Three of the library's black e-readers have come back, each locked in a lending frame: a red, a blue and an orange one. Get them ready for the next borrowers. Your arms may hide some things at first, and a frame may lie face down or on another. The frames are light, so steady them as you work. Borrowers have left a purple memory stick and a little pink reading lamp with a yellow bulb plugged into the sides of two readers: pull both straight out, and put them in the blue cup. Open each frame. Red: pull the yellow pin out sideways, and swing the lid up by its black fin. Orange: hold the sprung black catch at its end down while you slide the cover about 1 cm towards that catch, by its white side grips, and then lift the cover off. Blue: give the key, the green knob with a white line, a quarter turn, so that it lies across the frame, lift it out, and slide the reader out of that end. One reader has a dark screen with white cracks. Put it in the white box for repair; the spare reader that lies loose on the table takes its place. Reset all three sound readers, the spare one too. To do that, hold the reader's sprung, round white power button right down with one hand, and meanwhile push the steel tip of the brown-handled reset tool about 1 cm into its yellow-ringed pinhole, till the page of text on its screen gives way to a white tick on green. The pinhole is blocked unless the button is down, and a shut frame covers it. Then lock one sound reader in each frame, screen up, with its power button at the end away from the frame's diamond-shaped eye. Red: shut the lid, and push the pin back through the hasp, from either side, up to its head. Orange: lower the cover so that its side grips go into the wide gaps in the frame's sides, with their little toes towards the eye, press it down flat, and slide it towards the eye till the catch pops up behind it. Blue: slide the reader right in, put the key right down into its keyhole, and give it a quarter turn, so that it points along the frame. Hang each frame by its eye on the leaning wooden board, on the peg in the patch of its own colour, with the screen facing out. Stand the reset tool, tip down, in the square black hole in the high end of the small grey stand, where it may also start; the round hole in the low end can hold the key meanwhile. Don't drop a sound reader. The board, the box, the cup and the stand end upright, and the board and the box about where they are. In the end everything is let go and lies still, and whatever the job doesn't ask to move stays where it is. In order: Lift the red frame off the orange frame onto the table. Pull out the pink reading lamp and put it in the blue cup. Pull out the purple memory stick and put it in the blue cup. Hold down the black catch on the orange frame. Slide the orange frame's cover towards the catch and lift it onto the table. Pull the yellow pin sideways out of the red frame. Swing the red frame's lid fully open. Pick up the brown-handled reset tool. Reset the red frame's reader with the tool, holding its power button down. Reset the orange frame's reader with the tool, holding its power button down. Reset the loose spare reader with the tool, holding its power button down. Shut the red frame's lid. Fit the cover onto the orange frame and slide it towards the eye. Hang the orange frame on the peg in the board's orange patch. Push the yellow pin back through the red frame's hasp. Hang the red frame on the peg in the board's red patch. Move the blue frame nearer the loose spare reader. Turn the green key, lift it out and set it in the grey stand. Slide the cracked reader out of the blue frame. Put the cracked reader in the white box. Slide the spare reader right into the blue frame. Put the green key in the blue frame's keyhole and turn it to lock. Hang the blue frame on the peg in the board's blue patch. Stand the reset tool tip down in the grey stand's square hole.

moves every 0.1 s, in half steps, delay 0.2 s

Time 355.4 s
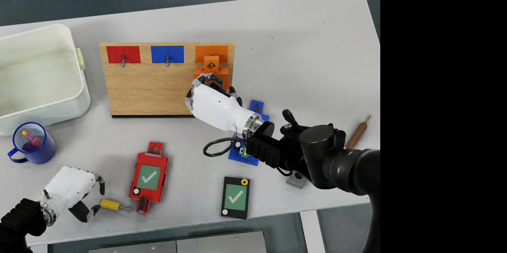C570 R508750365501584554400502498075e568675295 L447773310557581487523499597023e383685255

R499502510e479498504
R494500513
R499500512
R502502504
hold
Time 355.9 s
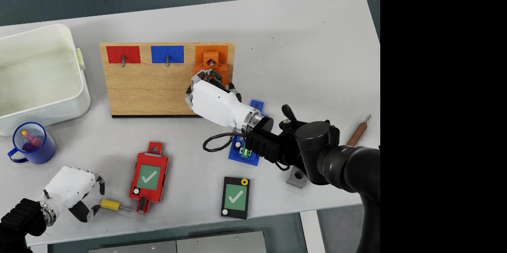C570 R508752368501584554400502498075e565676295 L447773310557581487523499597023e383685255

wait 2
R500502500
R500504500
R500504500500500500518
R500502500502500500518
R500500500502500500510
R500504498
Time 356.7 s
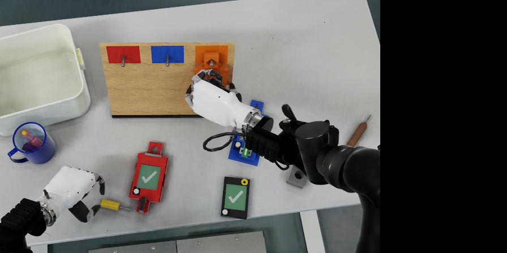C570 R508752369501584554400502499084e565676295 L447773310557581487523499597023e383685255

R500504498
R500504498
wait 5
R501492488 L498500500
R501482476
R501466470
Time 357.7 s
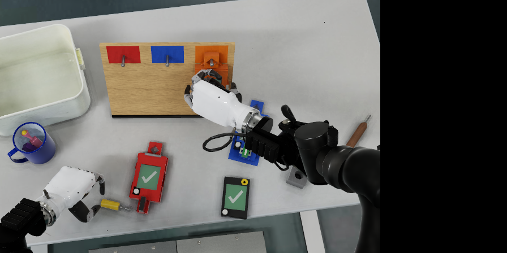C570 R508752368501584554400502498085e565676295 L447773310557581487523499597023e383685255

R502458464
R481484456488504503500
R461510451473506503500
R438532445465506504500
R428542444461508506500
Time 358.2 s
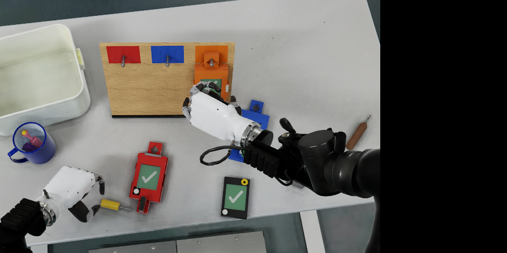C570 R506749357502588547400502501085e567669294 L447773310557581487523499597023e383685255

R424548441459508505500
R426552441459508503500
R426552441459508503500
R426552441459508505500
R426552441459508505500
